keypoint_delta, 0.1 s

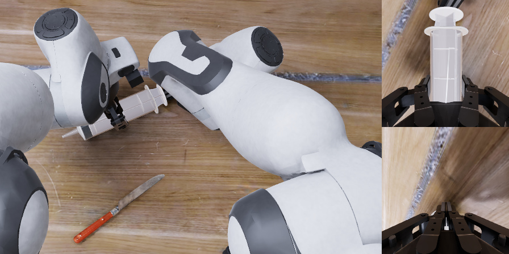R -42 1019 628, -50 83 25, 39 47 -79, 1. L -150 1016 579, 16 98 8, 45 0 -89, 44. Camera 1047, 0 88 47, 100 0 0

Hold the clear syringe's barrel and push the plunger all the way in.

R500500501501501496497497503 L500500500482500536518500465
